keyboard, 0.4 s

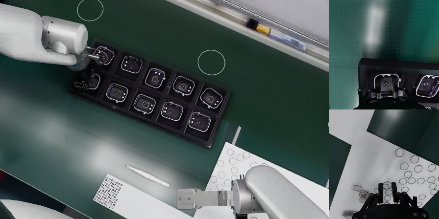R 166 906 40, 1 100 0, -5 0 100, 16. L -201 925 354, 0 100 0, 24 0 97, 19. Camera 953, 0 96 28, 100 0 0

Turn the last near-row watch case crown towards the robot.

R> x4 L> r17 s1 q22 z6
